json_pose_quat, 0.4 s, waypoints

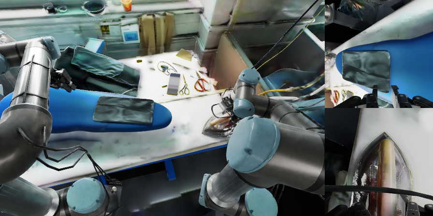R 431 -285 86, 0 0 -100, 88 47 0, 54. L 417 462 286, -1 -58 -82, 0 82 -58, 26. Camera -126 40 972, 56 2 -83, 5 -100 1
{"right": {"position": [0.431, -0.285, 0.086], "rotation": [0.001, -0.513, -0.859, 0.001], "gripper": 0.054}, "left": {"position": [0.417, 0.462, 0.286], "rotation": [0.002, -0.001, -0.953, 0.302], "gripper": 0.026}}

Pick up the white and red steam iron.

{"right": {"position": [0.432, -0.285, 0.076], "gripper": 0.055}, "left": {"position": [0.416, 0.462, 0.286]}}
